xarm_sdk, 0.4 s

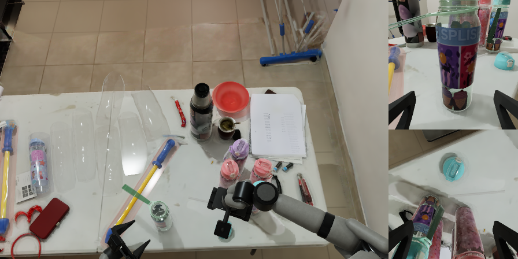R 335 -70 246, 0 0 -100, 33 94 0, 85. L 297 236 101, 65 -75 -6, -76 -66 0, 87. Camera 20 31 1354, 48 1 -88, 0 -100 -1
right.set_servo_cartesian([334.6, -69.6, 246.1, -179.9, -0.2, 160.7])
right.set_gripper_position(803)
left.set_servo_cartesian([296.8, 235.7, 100.6, 178.0, -86.6, -47.1])
left.set_gripper_position(823)

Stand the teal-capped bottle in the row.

right.set_servo_cartesian([401.2, -147.8, 250.8, -179.2, 0.3, 162.9])
right.set_gripper_position(814)
left.set_servo_cartesian([296.6, 235.4, 100.5, 177.5, -86.6, -46.4])
left.set_gripper_position(835)
